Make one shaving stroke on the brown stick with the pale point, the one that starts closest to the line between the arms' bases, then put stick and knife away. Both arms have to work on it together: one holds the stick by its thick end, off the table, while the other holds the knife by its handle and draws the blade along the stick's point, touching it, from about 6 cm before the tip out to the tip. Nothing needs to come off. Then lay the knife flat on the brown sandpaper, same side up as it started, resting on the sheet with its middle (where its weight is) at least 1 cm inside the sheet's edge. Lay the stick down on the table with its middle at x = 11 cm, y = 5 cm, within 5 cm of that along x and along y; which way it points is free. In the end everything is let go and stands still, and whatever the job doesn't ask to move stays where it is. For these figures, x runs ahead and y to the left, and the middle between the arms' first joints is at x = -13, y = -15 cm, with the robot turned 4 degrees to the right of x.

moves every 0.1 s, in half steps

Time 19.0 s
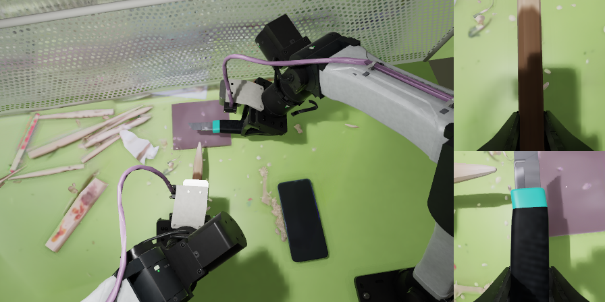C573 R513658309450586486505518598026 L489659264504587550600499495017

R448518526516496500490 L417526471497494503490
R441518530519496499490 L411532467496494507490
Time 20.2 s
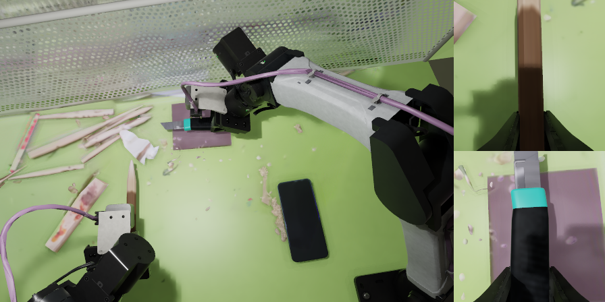C573 R497669315451587495498505600026 L458666256497585552600500506017

R490522514509504498490 L480552472489506503490
R491526510507504498490 L487544478492506500490
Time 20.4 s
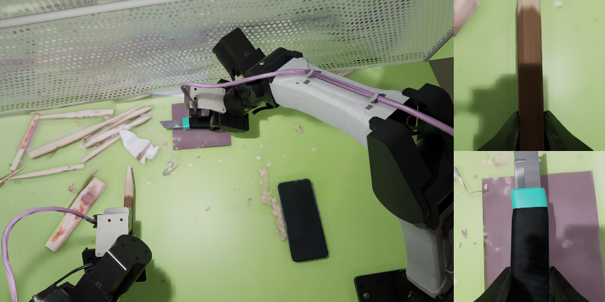C573 R496670316450586496498504600026 L456669255496586551600501506017

R494526507505504497490 L492538483492506498490
R494522507505504497490 L495532486492506498490
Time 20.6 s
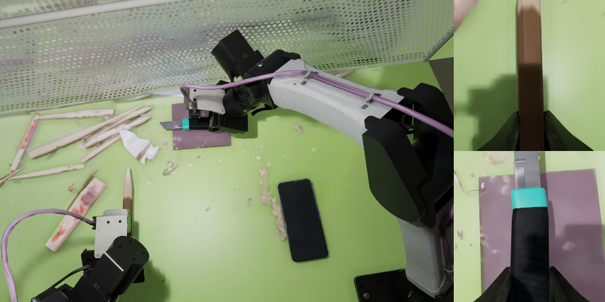C573 R496671316450587496498504600026 L455671254496586551600501506017

R497520505505504497490 L497532487492506498490
R497522505505504497490 L498534485494506499490
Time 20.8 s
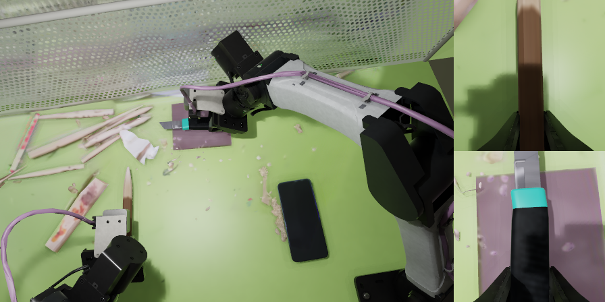C573 R495672317450586496498504600026 L454671254497586551600501505017

R497524505505504497490 L496536484492506500490
R497522503505504497490 L496534484492504500490
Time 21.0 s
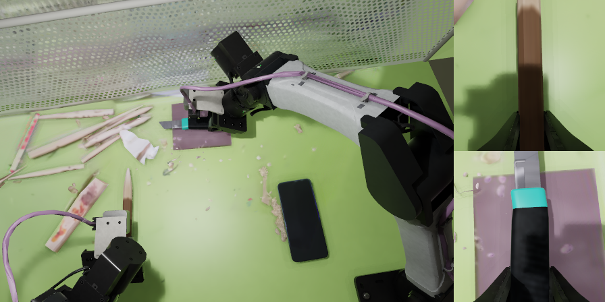C573 R495673317450586496499503600026 L454673254497586552600501505017

R500520502505504495490 L500526485492504500490
R500516500505502495490 L502522486492504498490
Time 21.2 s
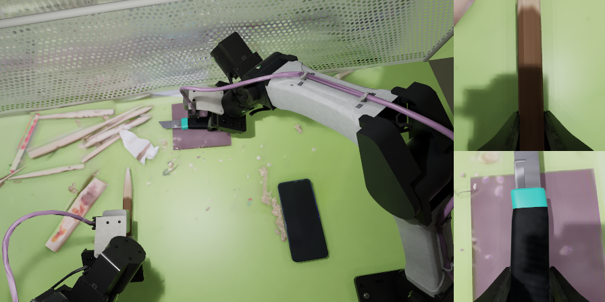C573 R495673317449586497499503600026 L454673255497585552600500505017

R502516499503502495490 L500522484492504500490
R502516499503504495490 L500522484492506500490
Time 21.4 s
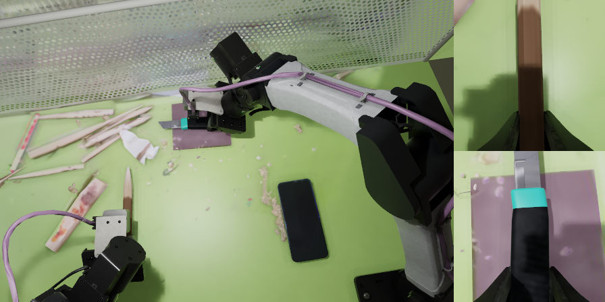C573 R495673317449586497498503600026 L454673255497585552600500505017

R504516499503504495490 L498522483492504500490
R504514499 L498520485492504500490
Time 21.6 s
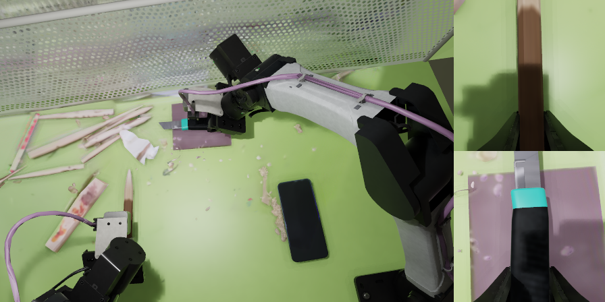C573 R495674317450587498499502600026 L454674253498586550600500504017

R502510500 L501512490
R501502504 L501504496
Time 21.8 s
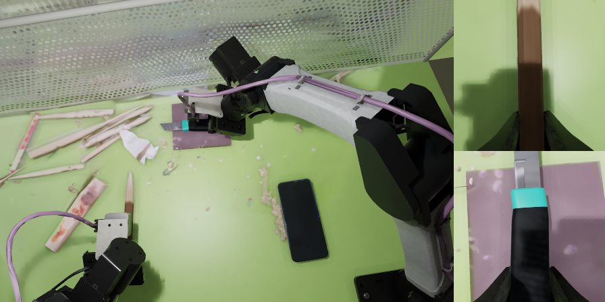C573 R495675317451587498499502600026 L454675253498587549600500504017

R500500502
hold
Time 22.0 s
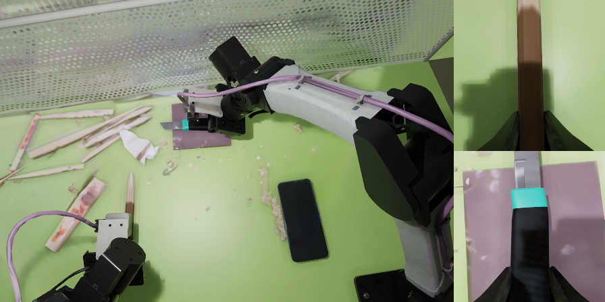C573 R495675317451587499500501600026 L454675253499587549600500503017

hold
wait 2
R500500498500498500521 L498500500500500500522
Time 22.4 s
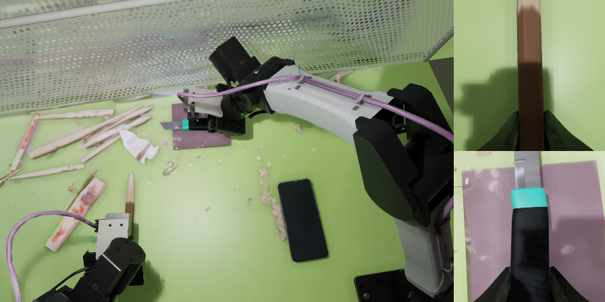C573 R495675317451587499500501600026 L454675253499587549600500503018

R500500498500498500521 L498500500500500500522
R500500498500498500519 L498500500500500500519
